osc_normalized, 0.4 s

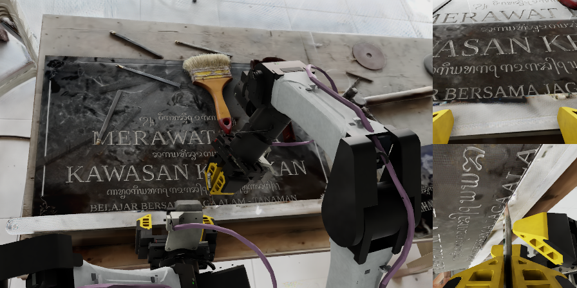R 297 -135 76, -46 41 -79, -84 -49 23, 6. L 245 -68 31, 90 9 -43, 10 -100 0, 84. Camera 2 7 719, 51 -19 -84, -1 -98 22

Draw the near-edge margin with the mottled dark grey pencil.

[0.027, -0.223, 0.002, 0.009, -0.036, -0.021, 1.00, 0.000, 0.000, 0.000, 0.000, 0.000, 0.000, -0.80]
